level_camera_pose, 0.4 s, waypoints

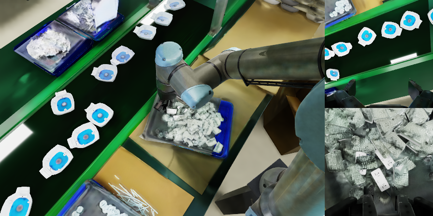R 21 738 403, 0 100 1, -59 1 -81, 31. L -495 354 -59, -27 89 38, -84 -2 -55, 88. Camera 776, 0 88 47, 100 0 0
R505684351500600501441501419031 L376588235473589538416498445088

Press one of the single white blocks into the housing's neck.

R506687351500600500440500420031
